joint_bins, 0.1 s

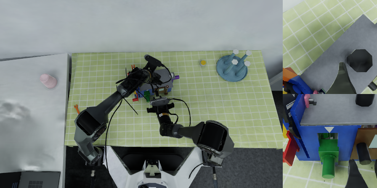R joints 66 105 -37 70 -47 -28, 289 -37 80, 84 17 -52, 19 -98 -2, 27. L joints -41 108 -94 6 48 -12, 383 -15 178, 42 -29 -86, -56 -83 1, 46. Camera -4 -1 999, 33 5 -94, 0 -100 -6

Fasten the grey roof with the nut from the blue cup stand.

129 127 129 129 128 127 69 128 128 128 128 129 128 120
